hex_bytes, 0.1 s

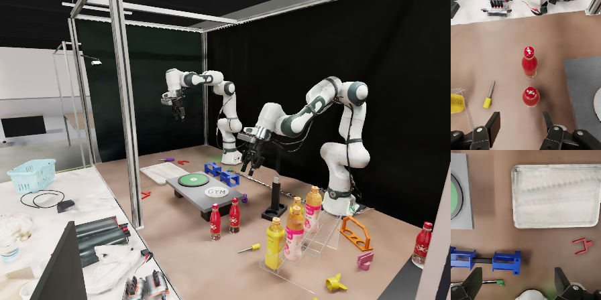R -328 306 1812, 10 99 12, -61 -3 79, 87. L 103 441 1133, -36 90 -23, -51 2 86, 56. Camera 755, 0 28 96, 100 0 0

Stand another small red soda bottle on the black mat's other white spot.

80080080080080080000D7F08068628008008005C6
